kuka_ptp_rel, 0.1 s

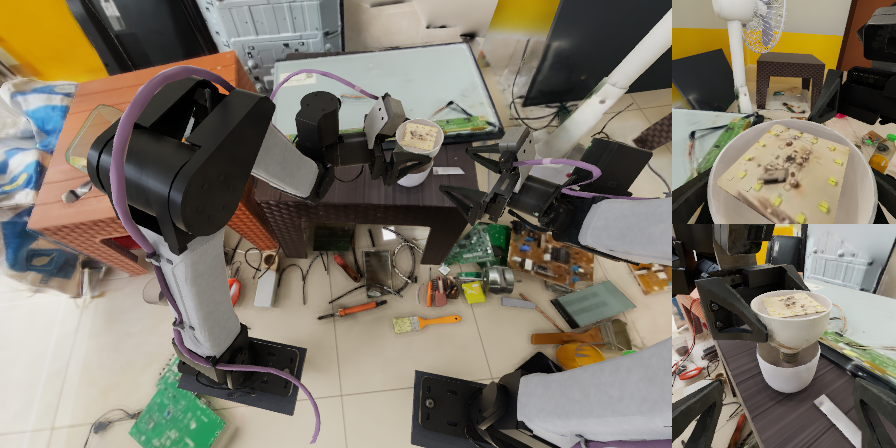R joints -15 103 40 21 -74 -40, 362 -130 89, 44 88 -18, 89 -46 -3, 89. L joints -14 120 50 60 57 5, 407 -51 100, 30 -95 -9, -95 -31 4, 78. Camera 48 -6 512, 40 15 -91, 18 -98 -9

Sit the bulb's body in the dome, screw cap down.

R: GRIP(89.4)
L: PTP_REL {A1 -0.04, A2 1.00, A3 0.07, A4 1.00, A5 -0.04, A6 -0.01}
L: GRIP(57.9)
